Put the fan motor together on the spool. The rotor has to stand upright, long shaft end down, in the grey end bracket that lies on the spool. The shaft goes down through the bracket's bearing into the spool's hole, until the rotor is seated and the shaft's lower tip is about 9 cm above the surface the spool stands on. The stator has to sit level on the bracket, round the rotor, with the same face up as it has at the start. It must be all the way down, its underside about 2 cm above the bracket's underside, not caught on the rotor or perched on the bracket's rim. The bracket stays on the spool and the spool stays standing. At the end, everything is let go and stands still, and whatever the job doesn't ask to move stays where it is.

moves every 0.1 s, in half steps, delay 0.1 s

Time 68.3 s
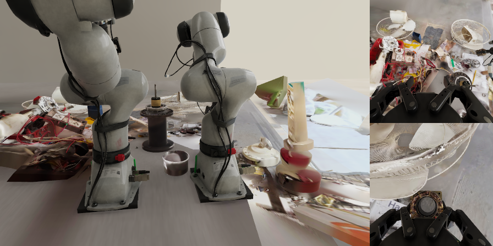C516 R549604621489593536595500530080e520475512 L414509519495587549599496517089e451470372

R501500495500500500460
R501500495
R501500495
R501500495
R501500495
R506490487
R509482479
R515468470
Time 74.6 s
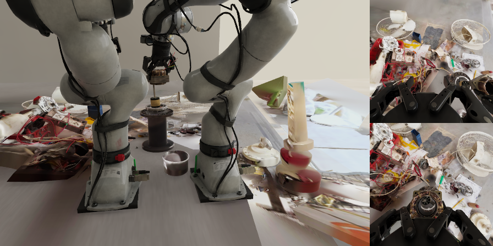C516 R470528522482593531584498555080e552456404 L414509519495587549599496517089e451470372

R479478500501506506490
R479476500501506506490
R481476499501506506490
R482476501500504504490
R485476502
R488476507
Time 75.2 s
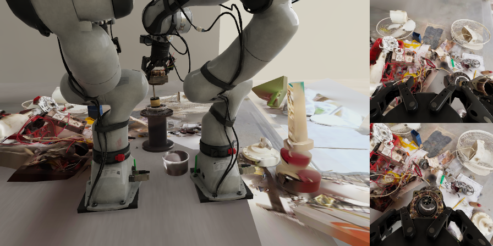C516 R469528521481593531585499553080e553456404 L414509519495587549599496517089e451470372

R492474509
R494474513
R495478512
R498486508
R503496505
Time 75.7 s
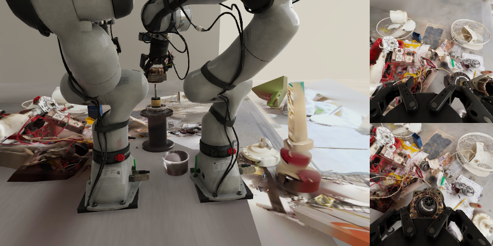C516 R467524521480592532585500553080e553456404 L414509519495587549599496517089e451470372

R505502504
R505506501
R506504503
R504504502
R502502503
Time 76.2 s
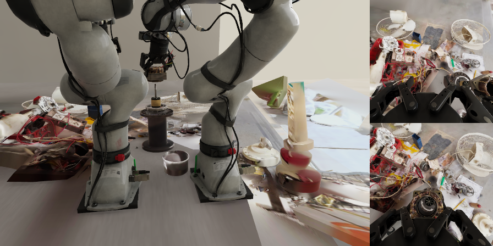C516 R468524521480593532585500553080e553456404 L414509519495587549599496517089e451470372

hold
hold
hold
hold
hold
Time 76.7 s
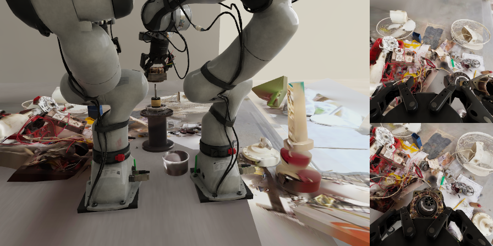C516 R468525521480593531585500553080e553456405 L414509519495587549599496517089e451470372

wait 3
R500512500
R500522500
R500538500
R498552501
R497562499
R498564497
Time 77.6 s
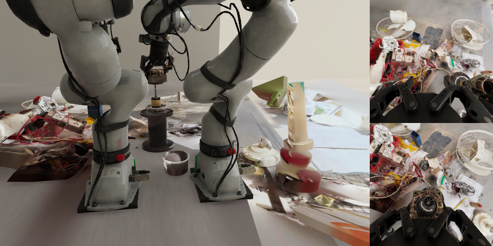C516 R468529522481593531585500552080e552455406 L414509519495587549599496517089e451470372

R497550495
R496544493
R494536494
R493534492
R493532492
